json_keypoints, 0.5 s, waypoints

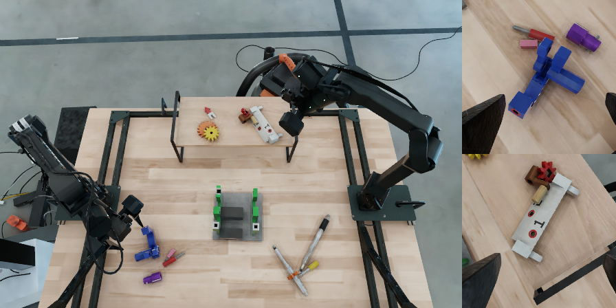R 201 -168 278, 24 41 -88, 85 -53 -1, 80. L -133 313 132, -29 -39 -87, -80 60 0, 80. Camera -295 -10 1042, 43 2 -90, 0 -100 -2
{"right": {"points": [172.2, -217.7, 383.9, 159.0, -142.0, 279.1, 243.7, -194.7, 277.9]}, "left": {"points": [-98.5, 359.8, 237.0, -173.2, 343.1, 132.0, -93.5, 282.9, 132.4]}}

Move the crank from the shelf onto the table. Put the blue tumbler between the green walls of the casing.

{"right": {"points": [176.1, -213.7, 387.3, 163.0, -140.3, 280.8, 246.9, -194.4, 280.0]}, "left": {"points": [-101.5, 361.0, 232.2, -176.0, 345.3, 126.9, -96.9, 284.5, 127.2]}}
